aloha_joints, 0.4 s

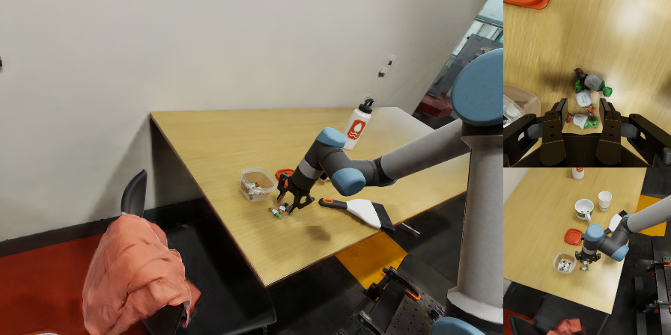R joints -207 -56 115 -155 -86 62, 572 -117 41, 12 2 -99, -99 -3 -12, 39. Camera 296 644 661, 42 -71 -56, -71 -64 29
[-3.607, -0.974, 2.008, -2.706, -1.499, 1.082, 0.46]

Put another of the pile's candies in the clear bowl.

[-3.600, -0.940, 2.009, -2.746, -1.509, 1.084, 0.47]
